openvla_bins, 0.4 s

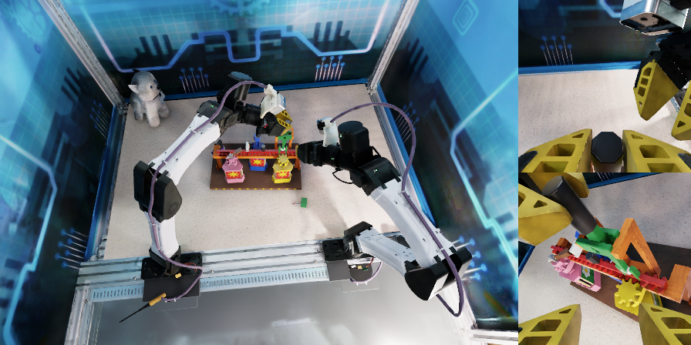R 132 -73 831, -64 -26 72, 77 -18 61, 35. L 84 -143 825, 95 18 27, -3 87 -49, 17. Camera 982, -2 -47 -89

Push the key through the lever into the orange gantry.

128 128 128 128 128 128 96 128 128 128 128 128 128 41
